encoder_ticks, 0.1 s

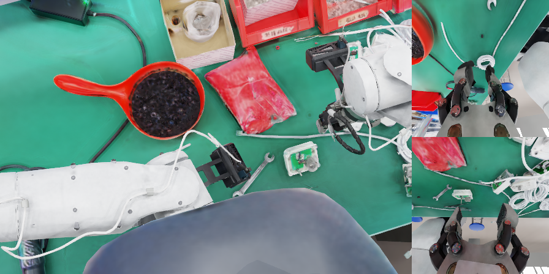R joints -31 -14 21 -120 -9 45 78, 297 -313 138, 0 0 -100, 1 -100 0, 83. L joints -1 -75 18 -113 10 21 -73, 236 11 134, 1 0 -100, -98 -20 -1, 24. Camera 176 -13 1042, 18 -5 -98, -29 -96 0
1694,1889,2292,679,1940,2555,2934,83,2039,1199,2248,757,2157,2286,1221,24

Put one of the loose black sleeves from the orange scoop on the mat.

done
